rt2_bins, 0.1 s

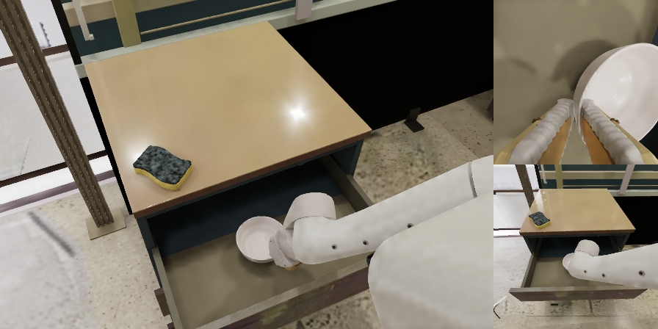R 540 -34 71, 37 8 -93, 91 19 38, 4. Camera 124 230 939, 61 -28 -74, -42 -91 0

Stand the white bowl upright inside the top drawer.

0 128 128 127 128 128 128 255
